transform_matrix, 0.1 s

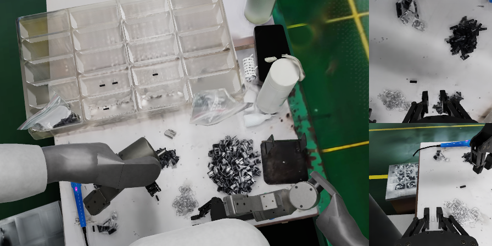R 179 -25 33, 0 93 -37, 100 0 0, 12. L 291 70 50, 1 0 -100, 91 41 1, 21. Camera 105 17 1117, 28 -5 -96, -19 -98 0
right matrix: 0.000 1.000 0.000 0.179 0.370 0.000 0.929 -0.025 0.929 0.000 -0.370 0.033; gripper: 0.012
left matrix: -0.408 0.913 0.011 0.291 0.913 0.408 -0.003 0.070 -0.008 0.009 -1.000 0.050; gripper: 0.021

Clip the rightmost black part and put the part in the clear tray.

right matrix: 0.000 1.000 0.000 0.179 0.371 0.000 0.929 -0.025 0.929 0.000 -0.371 0.033; gripper: 0.014
left matrix: -0.303 0.953 0.002 0.266 0.953 0.303 0.000 0.063 -0.001 0.002 -1.000 0.039
